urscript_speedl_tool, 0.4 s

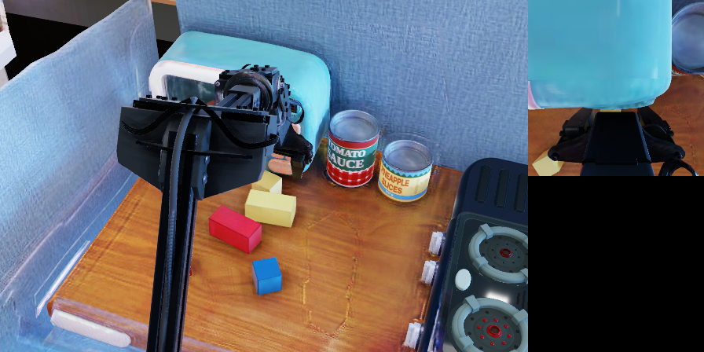R 16 612 669, 11 95 27, 93 -1 -36, 51. Camera 672, 0 69 72, 100 0 0

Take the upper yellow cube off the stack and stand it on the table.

speedl(in_tool([0.006, -0.009, 0.003, -0.02, 0.09, 0.18]), a=5)
rq_move(0)
